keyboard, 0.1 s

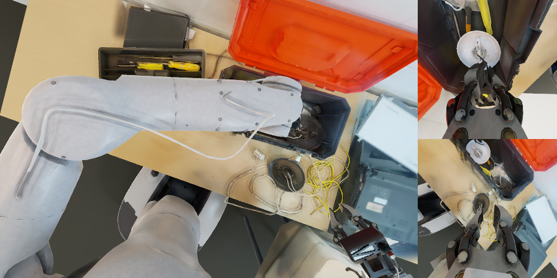R 313 469 -222, -26 74 62, 85 -14 52, 21. L 120 618 23, 0 100 0, -26 0 -96, 1. Camera 770, -1 100 -10, 100 1 0

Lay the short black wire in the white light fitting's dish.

R> x1 L> f9 w1 x1
